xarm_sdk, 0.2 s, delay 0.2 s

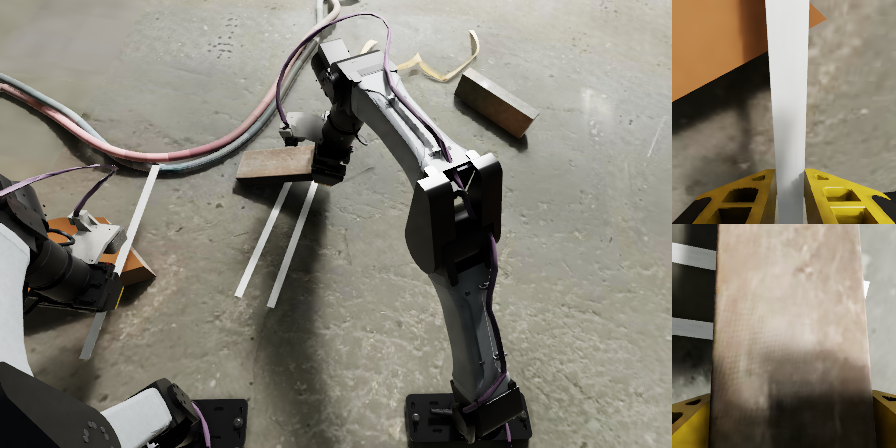R 456 2 83, 8 25 -97, 99 -12 5, 71. L 178 347 108, -2 0 -100, -12 -99 1, 14. Camera 18 15 702, 43 -5 -90, -2 -100 4
right.set_servo_cartesian([455.7, 1.5, 82.5, 176.9, -14.7, 83.6])
right.set_gripper_position(636)
left.set_servo_cartesian([177.8, 347.5, 108.1, 179.6, 1.1, -7.0])
left.set_gripper_position(124)

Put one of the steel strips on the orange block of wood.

right.set_servo_cartesian([456.6, 2.6, 84.3, 176.5, -15.5, 83.9])
right.set_gripper_position(464)
left.set_servo_cartesian([186.4, 408.2, 114.9, 179.8, 0.3, -5.1])
left.set_gripper_position(0)
